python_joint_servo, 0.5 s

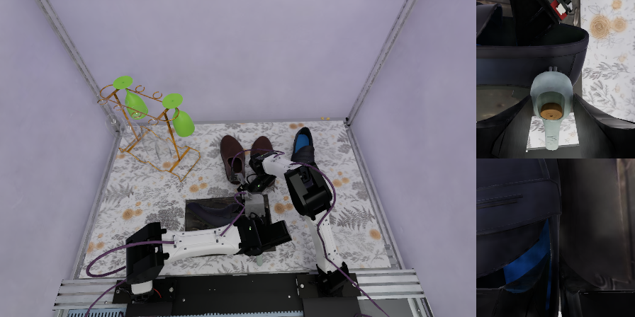R joints 26 134 92 -64 -57 -38, 256 -34 38, -50 69 -53, 57 -20 -80, 9. L joints -77 106 83 -47 -41 -73, 177 -73 117, 70 -9 -70, 0 -99 13, 43. Camera -123 -7 973, 56 -1 -83, -2 -100 0
right.servo_j([0.455, 2.332, 1.612, -1.119, -0.999, -0.666])
right.gripper.move(0.009)
left.servo_j([-1.350, 1.851, 1.454, -0.824, -0.720, -1.273])
left.gripper.move(0.043)

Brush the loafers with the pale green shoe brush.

right.servo_j([0.457, 2.327, 1.604, -1.120, -0.971, -0.666])
right.gripper.move(0.000)
left.servo_j([-1.194, 1.615, 1.216, -0.938, -0.682, -1.094])
left.gripper.move(0.000)
